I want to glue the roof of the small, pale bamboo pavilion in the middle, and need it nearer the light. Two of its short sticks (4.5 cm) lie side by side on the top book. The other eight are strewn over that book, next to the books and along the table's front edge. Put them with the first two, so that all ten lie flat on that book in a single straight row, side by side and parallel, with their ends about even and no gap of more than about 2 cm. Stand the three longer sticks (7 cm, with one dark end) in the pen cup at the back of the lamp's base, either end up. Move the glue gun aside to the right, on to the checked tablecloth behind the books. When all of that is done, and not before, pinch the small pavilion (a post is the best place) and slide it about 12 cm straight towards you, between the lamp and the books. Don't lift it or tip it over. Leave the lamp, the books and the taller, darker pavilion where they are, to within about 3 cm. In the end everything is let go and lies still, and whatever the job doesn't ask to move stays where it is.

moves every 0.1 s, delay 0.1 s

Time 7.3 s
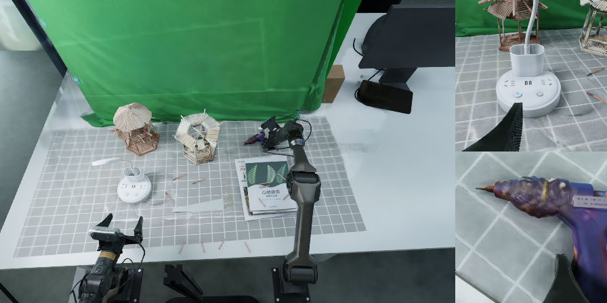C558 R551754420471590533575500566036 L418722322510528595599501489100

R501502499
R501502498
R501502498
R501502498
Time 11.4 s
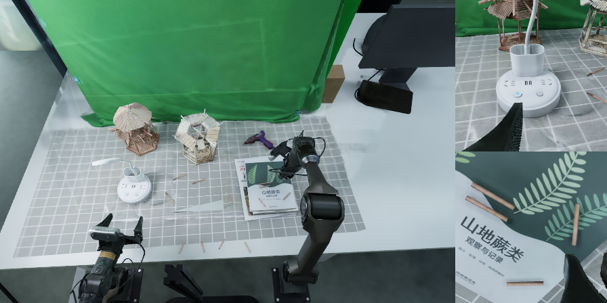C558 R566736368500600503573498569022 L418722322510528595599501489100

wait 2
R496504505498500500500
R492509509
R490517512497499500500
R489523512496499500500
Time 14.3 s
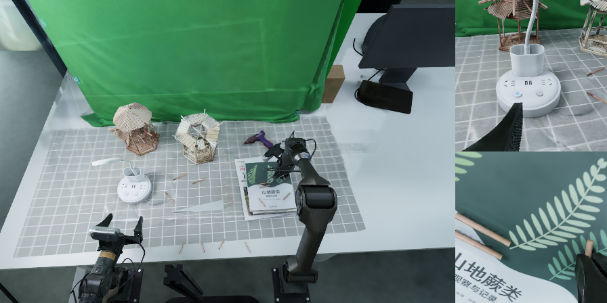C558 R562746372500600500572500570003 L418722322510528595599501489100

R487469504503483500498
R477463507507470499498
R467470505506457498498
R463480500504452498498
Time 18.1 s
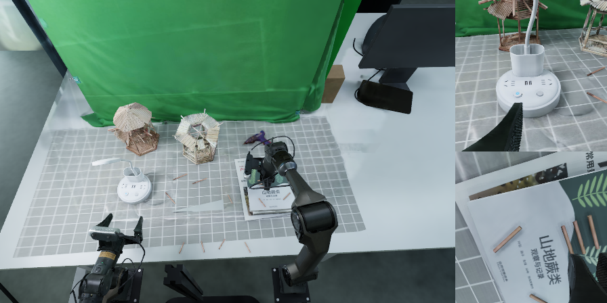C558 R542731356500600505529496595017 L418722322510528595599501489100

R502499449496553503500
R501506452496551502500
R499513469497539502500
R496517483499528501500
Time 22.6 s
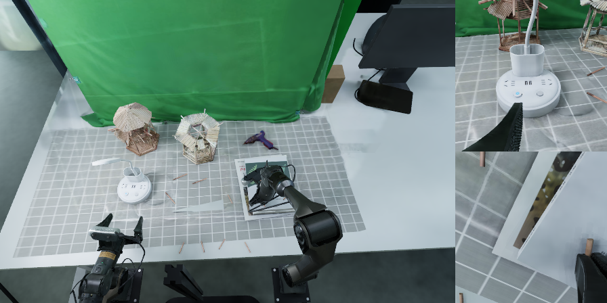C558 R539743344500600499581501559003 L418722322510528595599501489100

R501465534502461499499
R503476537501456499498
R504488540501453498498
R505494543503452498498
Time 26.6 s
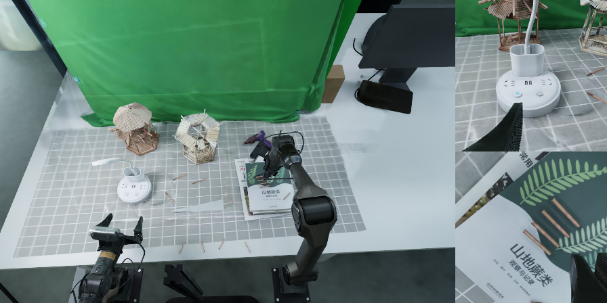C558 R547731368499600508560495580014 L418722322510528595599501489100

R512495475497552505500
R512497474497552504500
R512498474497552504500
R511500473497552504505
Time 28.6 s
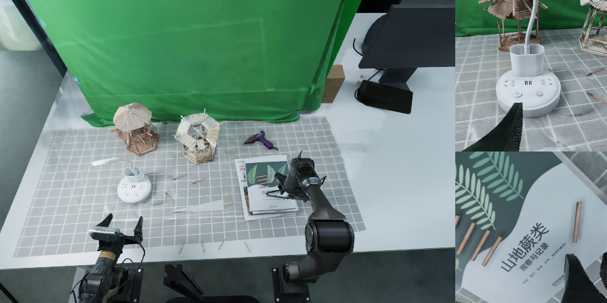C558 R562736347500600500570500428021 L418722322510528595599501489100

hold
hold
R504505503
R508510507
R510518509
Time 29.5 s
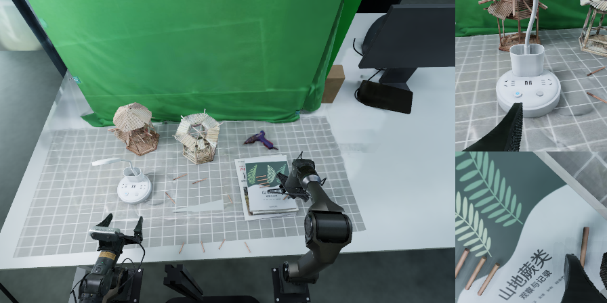C558 R565743350500600501569501428021 L418722322510528595599501489100

R502510500
R502505500
R502503500
R502502500
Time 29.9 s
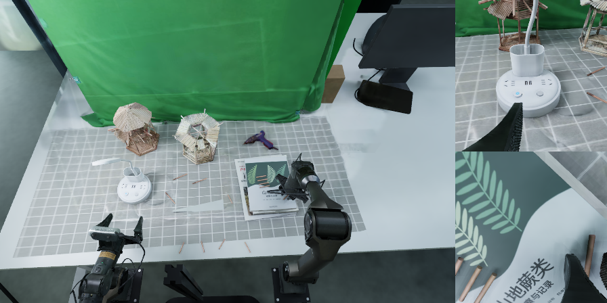C558 R565745350500600501569501428021 L418722322510528595599501489100

R501502499
R501502499
R501502500
hold
hold
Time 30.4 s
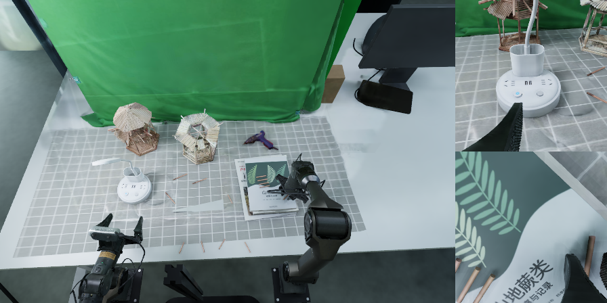C558 R565746350500600500569500428021 L418722322510528595599501489100

hold
hold
R500500500500500500479
R500500500500500500479
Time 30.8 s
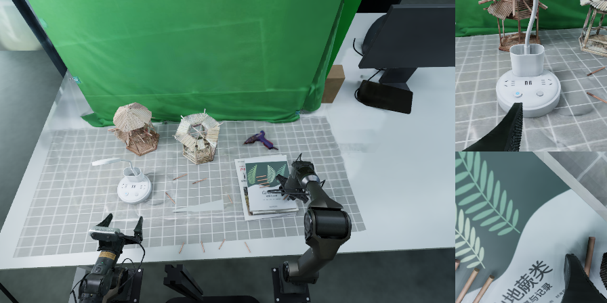C558 R565746350500600500570500428015 L418722322510528595599501489100

R500500500500500500492
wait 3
R500490501500501500498
R499480502
R490468517501509500498
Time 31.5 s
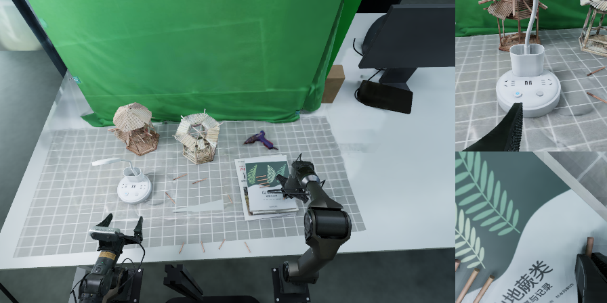C558 R565745350500600500570500428003 L418722322510528595599501489100

R480458530501517500498
R467464546503525501498
R458477553503529502498
R451494552503531503498
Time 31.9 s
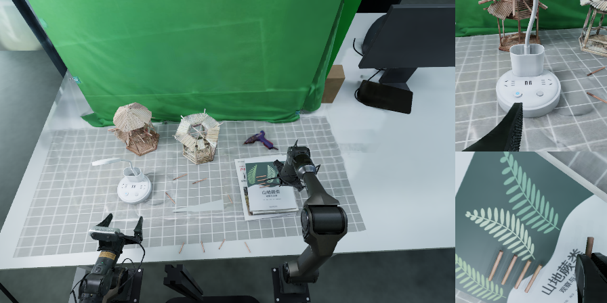C558 R557734364500600504553503415003 L418722322510528595599501489100

R447504550502531504498
R456516532499526503498
R465523517496520502498
R479521504495512501498
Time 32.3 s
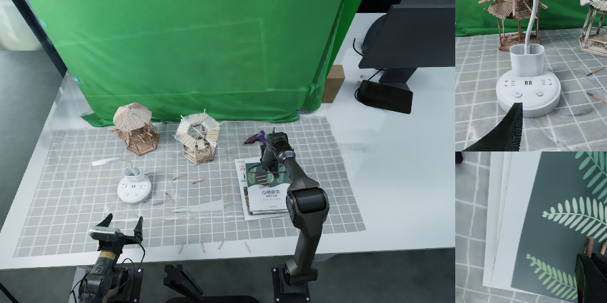C558 R543740376500600504526504404003 L418722322510528595599501489100

R488516501497507501498
R493510501499503501498
R495507502
R495505501
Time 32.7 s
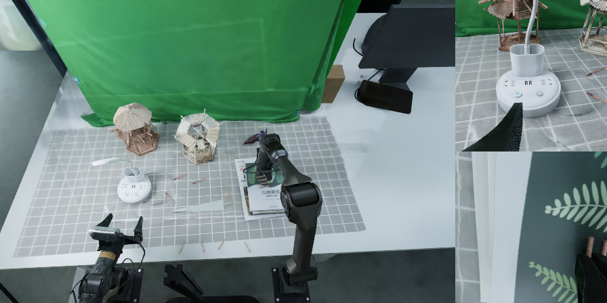C558 R541745376501600501522500402003 L418722322510528595599501489100

R496503499
R496501498
R496500498
R495499498
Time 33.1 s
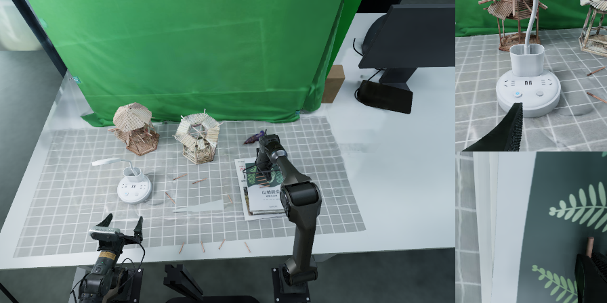C558 R541746376501600501522501402003 L418722322510528595599501489100

R495499498
R496499498
R497500499
R498500499
hold
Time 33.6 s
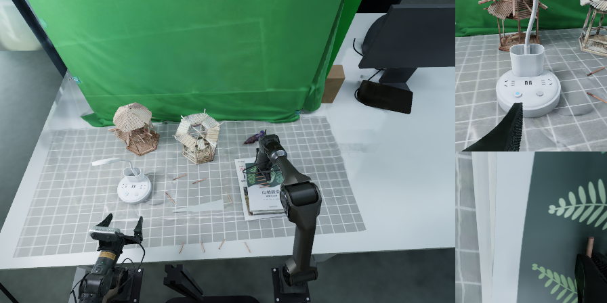C558 R541746376500600501521501402003 L418722322510528595599501489100

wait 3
R500499500500500500514
R500499500500500500508
hold
hold
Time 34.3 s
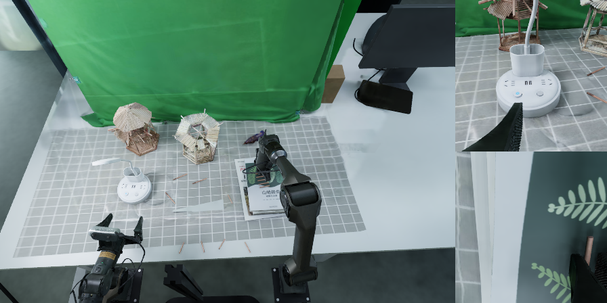C558 R541746376500600501521501402011 L418722322510528595599501489100

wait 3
R499489503501499500500
R498479505502499500500
R486472501504485500500
R476468495506471500500
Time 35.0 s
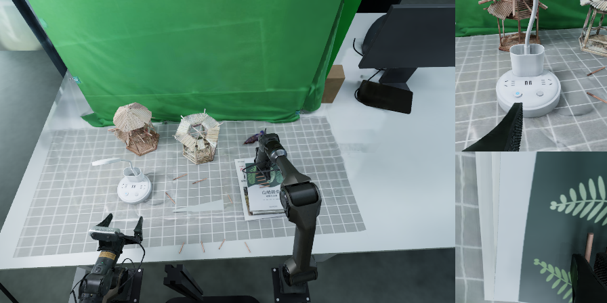C558 R540743377500600501522501402011 L418722322510528595599501489100

R467475484505457499500
R465483475502450498500
R467494466499447496506
R469500462497446496506
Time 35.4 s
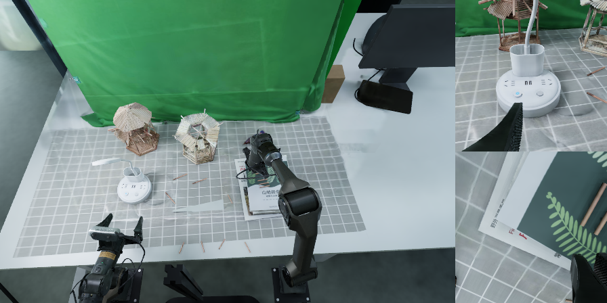C558 R530736372499600506562505421012 L418722322510528595599501489100

R472503461497446496507
R474504461497446497500
R475506463498446498500
R475508466499446498500
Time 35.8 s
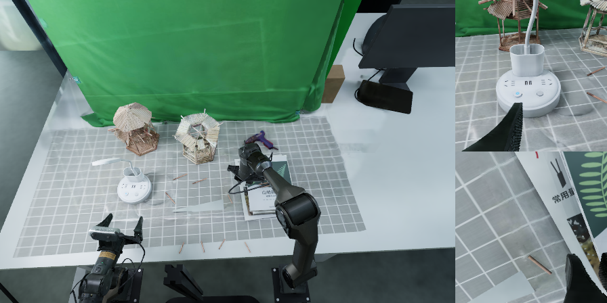C558 R520737359500600500595500470019 L418722322510528595599501489100

R475511471501449499500
R476514474502451500500
R481517484502462501500
R486519492501472501500
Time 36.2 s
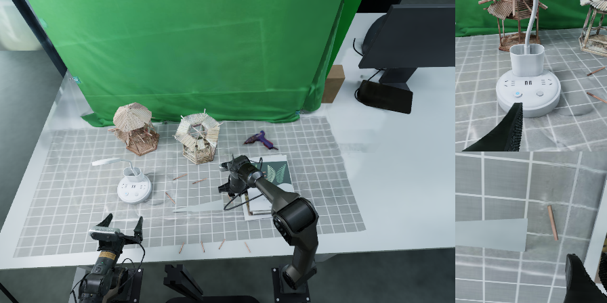C558 R512742348501600499597499525019 L418722322510528595599501489100

R492512499501485501500
R497508501501492500500
R499505501500497500500
R500504501
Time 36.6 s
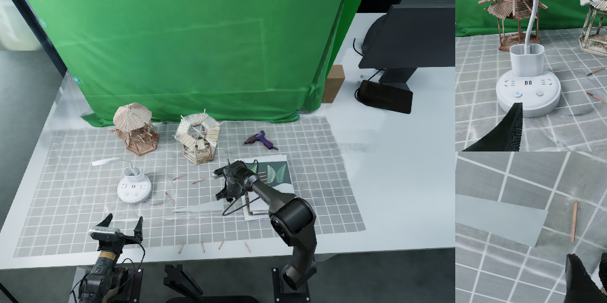C558 R510745347500600500591500542019 L418722322510528595599501489100

R500503501
R500503500
R500502500
hold
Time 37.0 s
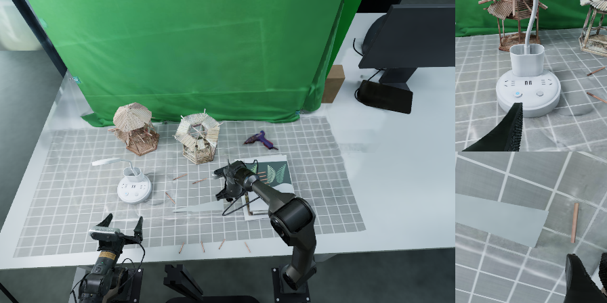C558 R510745347500600500590500543019 L418722322510528595599501489100

hold
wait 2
R498506505
R495511510
R494518513
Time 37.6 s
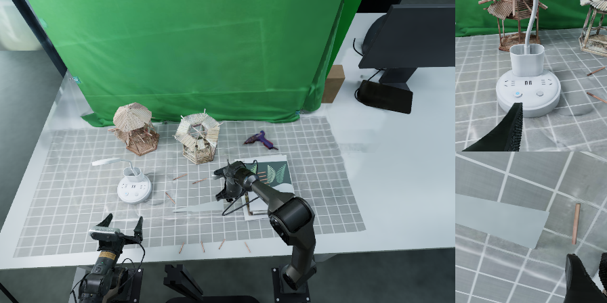C558 R509748347501600498590500543019 L418722322510528595599501489100

R493520516
R494518513
R496515510
R498509508
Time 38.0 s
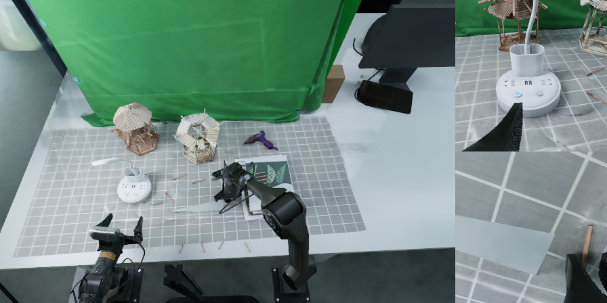C558 R508754349501600498590500543019 L418722322510528595599501489100

R499505505
R501502503
R501500502
R502500502
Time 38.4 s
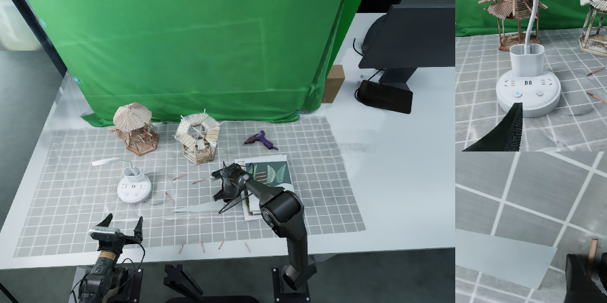C558 R507756350500600500590500543019 L418722322510528595599501489100

R502499501
R502499501
hold
hold
hold
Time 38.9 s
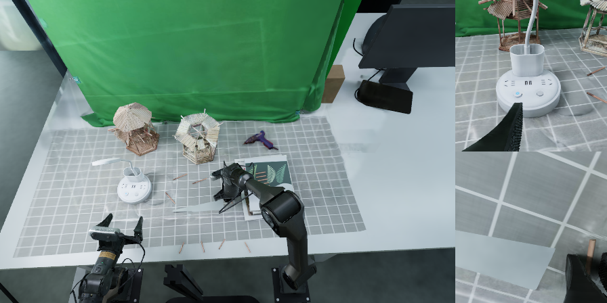C558 R508756351500600499590500543019 L418722322510528595599501489100

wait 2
R500500500500500500481
R500500500500500500481
R500500500500500500494
hold
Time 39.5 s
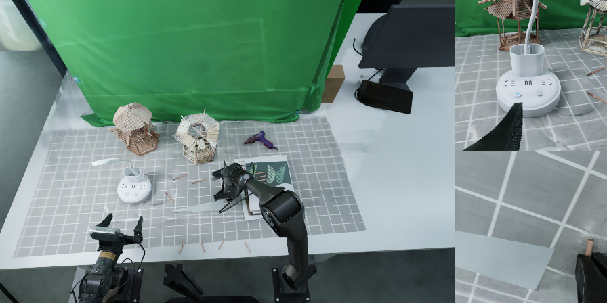C558 R508756351500600499590500543003 L418722322510528595599501489100

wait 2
R501488502500498500498
R502477503501496500498
R511464516502482500498
R519456529503469500498
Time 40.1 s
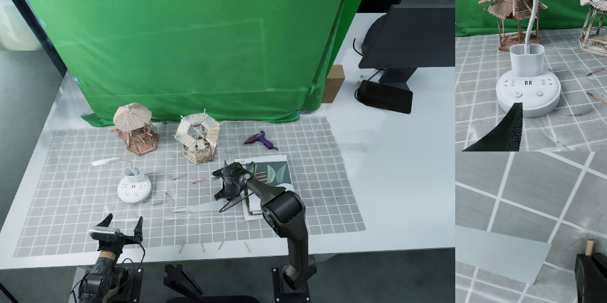C558 R508754351500600499589500546003 L418722322510528595599501489100

R528459538504457500498
R534466539504452499498
R538474539504449498498
R540479540505449497498
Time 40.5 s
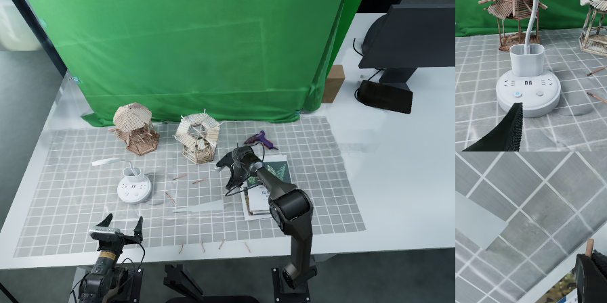C558 R518741364498600503556499583003 L418722322510528595599501489100

R544487540505449495498
R546493540506449494498
R544502532503454494498
R542509524501459494498
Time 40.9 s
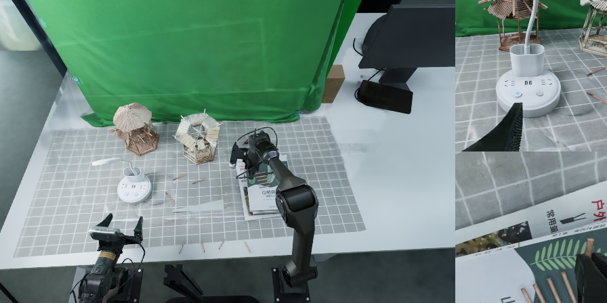C558 R530738376497600506511494599003 L418722322510528595599501489100

R528514512498473495498
R516516505497484496498
R506514502498493498498
R502512502499497498498
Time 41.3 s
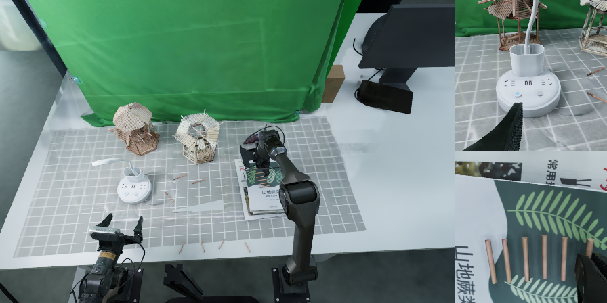C558 R539743379498600504482496598003 L418722322510528595599501489100

R501508502
R501505501
R501503501
R501502501
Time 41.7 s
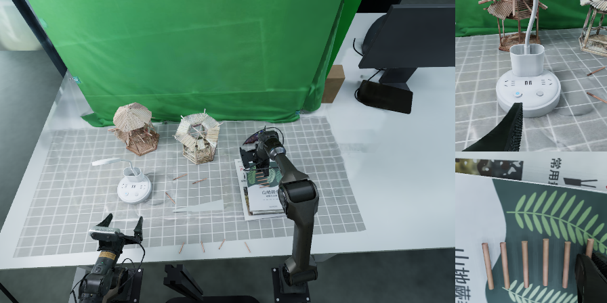C558 R539745379499600503481497598003 L418722322510528595599501489100

R501502501
R501502501
hold
hold
hold
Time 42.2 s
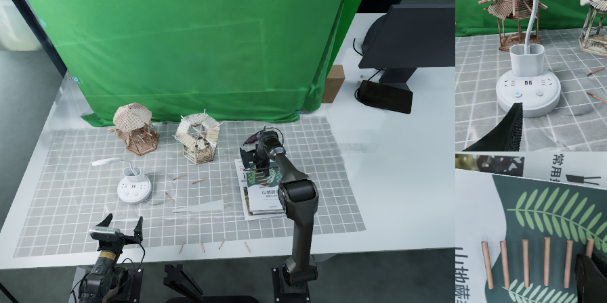C558 R539746379500600502480498598003 L418722322510528595599501489100

hold
hold
R500499501500500500514
R500499500500500500507
hold
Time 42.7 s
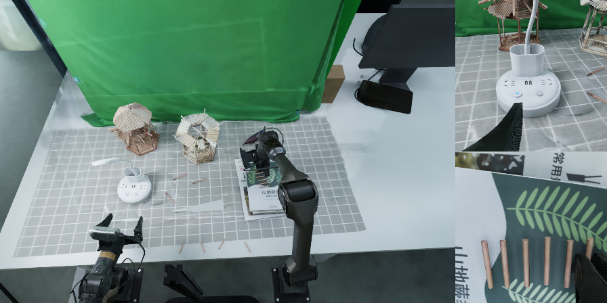C558 R540746379500600502480498598012 L418722322510528595599501489100

hold
hold
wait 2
R498490502501500501500
R497480503502500501500
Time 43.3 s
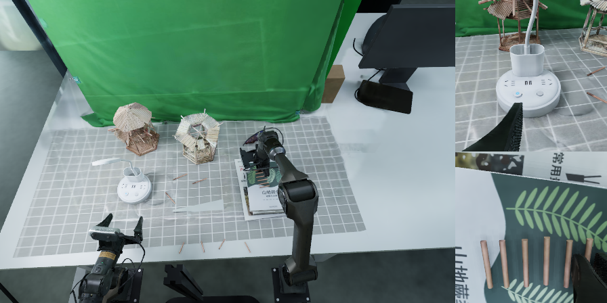C558 R540746380500600503480497598009 L418722322510528595599501489100

R483470490503507502500
R470463475504514503500
R459465454501523504500
R456473437498527504500
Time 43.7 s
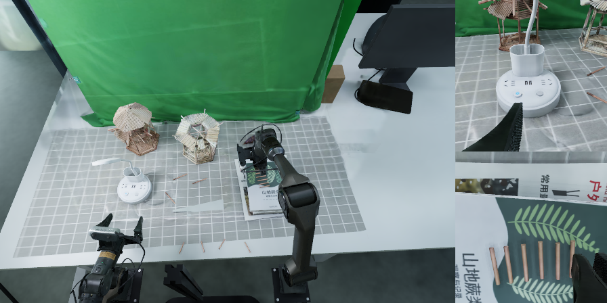C558 R534737377499600508488492599009 L418722322510528595599501489100

R461483424495530504506
R466489419493532503506
R475495416493533502506
R481499414493534502500
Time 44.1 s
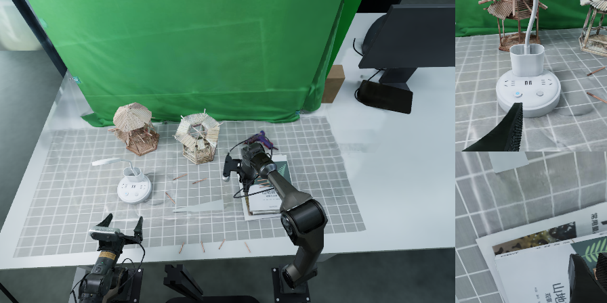C558 R520730351499600505523495597015 L418722322510528595599501489100

R489505412494536502505
R493510413496538502500
R501517415497539502500
R507523418498540502500
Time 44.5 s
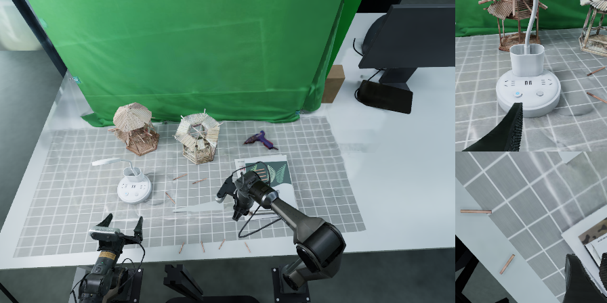C558 R518731326501600501554498584020 L418722322510528595599501489100

R515530426498539502500
R520534434498538502500
R516533456498529502500
R510530473499521502500
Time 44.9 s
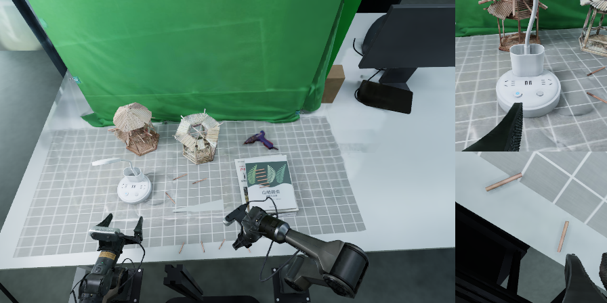C558 R523740303502600500582498557020 L418722322510528595599501489100

R504519488499511502500
R501510494500506502500
R500504496
R501503496
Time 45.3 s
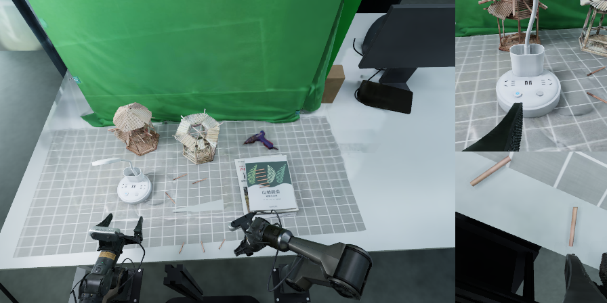C558 R525745299501600501589499546020 L418722322510528595599501489100

R502502496
R502502496
R501502497
R500501498
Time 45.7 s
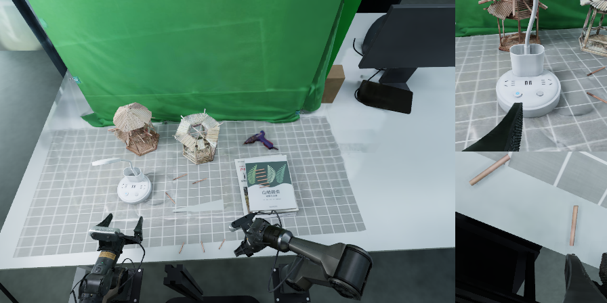C558 R525746299501600500589499545020 L418722322510528595599501489100

hold
hold
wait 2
R498505505
R495510509
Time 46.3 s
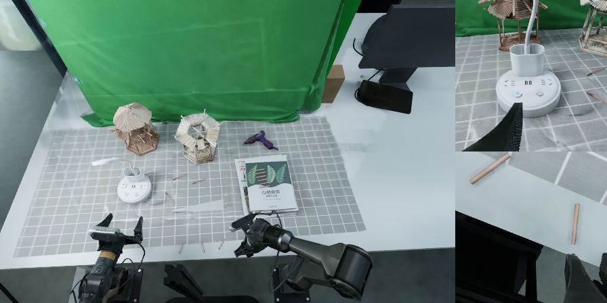C558 R525746298500600500589500545020 L418722322510528595599501489100

R494519511
R495525512
R497525509
R499522505
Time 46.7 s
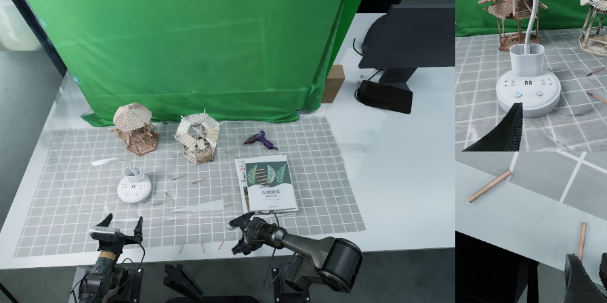C558 R523751301499600501590500545020 L418722322510528595599501489100

R501515502
R502510501
R502506501
R502504501
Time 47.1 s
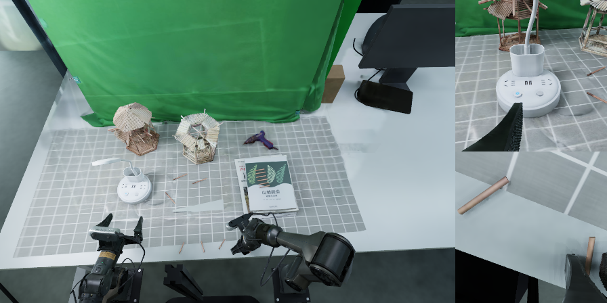C558 R523755302499600501589500545020 L418722322510528595599501489100

R502503500
R502503500
R502503500
R502502500
